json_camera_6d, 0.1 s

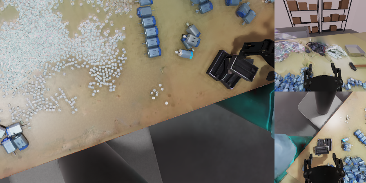R 233 -51 705, -40 12 91, -81 -51 -28, 70. L -319 -203 345, -22 -97 12, 94 -18 30, 70. Camera 694, 30 8 -95
{"right": {"position": [0.233, -0.051, 0.705], "rotation": [-0.431, 0.850, -0.303, -0.811, -0.512, -0.284], "gripper": 0.070}, "left": {"position": [-0.319, -0.203, 0.345], "rotation": [0.264, -0.182, -0.947, 0.939, -0.177, 0.296], "gripper": 0.070}}

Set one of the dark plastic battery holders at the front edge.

{"right": {"position": [0.230, -0.050, 0.707], "rotation": [-0.368, 0.884, -0.287, -0.843, -0.448, -0.299], "gripper": 0.070}, "left": {"position": [-0.319, -0.203, 0.345], "rotation": [0.264, -0.182, -0.947, 0.939, -0.177, 0.296], "gripper": 0.070}}
